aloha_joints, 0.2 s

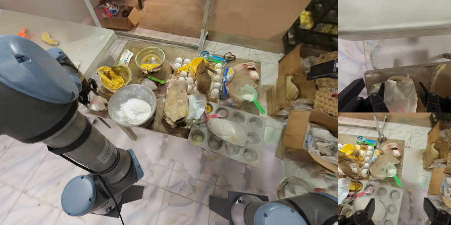R joints -73 -54 -112 -77 82 16, 375 -368 410, 47 -1 -88, -1 -100 0, 87. L joints -50 -103 -121 -46 90 -35, 449 511 36, -1 0 -100, 97 -25 -1, 63. Camera 58 0 756, 44 9 -89, 13 -99 -4
[-0.869, -1.800, -2.113, -0.807, 1.571, -0.617, 0.71, -1.269, -0.941, -1.962, -1.344, 1.425, 0.277, 0.99]

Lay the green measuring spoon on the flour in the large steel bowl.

[-0.868, -1.756, -2.091, -0.870, 1.571, -0.615, 0.71, -1.269, -0.941, -1.962, -1.344, 1.425, 0.277, 0.99]
